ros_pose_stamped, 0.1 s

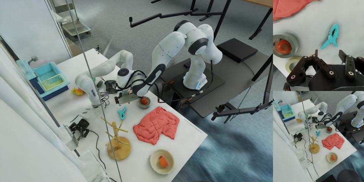R 627 -108 102, 2 -6 -100, 98 -21 3, 68. Camera 912 525 1049, -35 -55 -76, -85 53 0
pose: {position: {x: 0.6273, y: -0.1077, z: 0.1019}, orientation: {x: 0.778, y: 0.627, z: -0.010, w: 0.030}}
gripper: {position: 0.0680}

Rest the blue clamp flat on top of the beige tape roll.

pose: {position: {x: 0.6492, y: -0.0954, z: 0.0907}, orientation: {x: 0.805, y: 0.594, z: -0.006, w: 0.011}}
gripper: {position: 0.0678}
